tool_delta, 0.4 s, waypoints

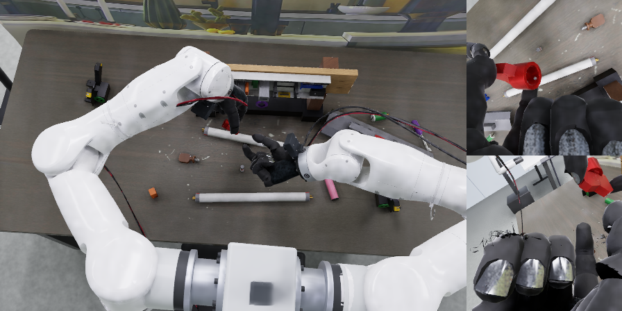R 55 970 386, -53 15 83, 63 -59 51, 21, tips 6 -143 200, 6 -166 193, 2 -128 109, 15 -127 98, 24 -125 89. L 7 955 420, 23 68 -69, 1 71 71, 35, tips -18 135 194, -10 177 189, -18 123 105, -6 123 93, 0 126 80. Camera 1253, 1 94 34, 100 -1 0

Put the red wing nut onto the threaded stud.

R499500500500500499499t499501500i500499500 L498498501501500500465t500500500i500500500r500500500
